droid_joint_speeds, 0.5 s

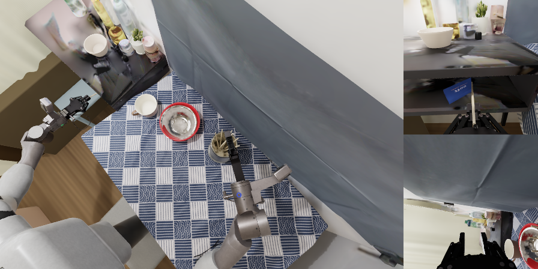R joints 31 18 -4 -92 128 47 -35, 569 -72 397, 56 83 0, 13 -9 -99, 29. L joints 29 28 -35 -69 -35 -20 -41, 339 589 67, 99 0 -15, 0 -100 -1, 4. Camera 415 -104 997, 17 15 -97, 67 -75 0

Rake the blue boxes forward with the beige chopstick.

[0.00, 0.00, 0.00, 0.00, 0.00, 0.00, 0.00, 0.59, -0.12, 0.00, 0.01, 0.05, 0.03, 0.07, 0.19, 1.00]
